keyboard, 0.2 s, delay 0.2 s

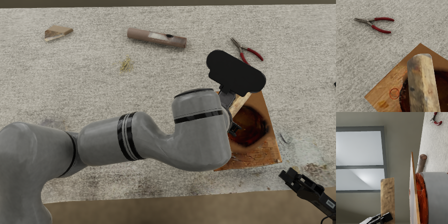R 287 644 79, -75 0 67, 0 100 0, 35. L 127 585 200, 27 91 32, 77 0 -64, 30. Camera 758, 0 94 35, 100 0 0

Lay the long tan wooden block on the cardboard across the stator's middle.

L> d9 f5 w2 e1 x30
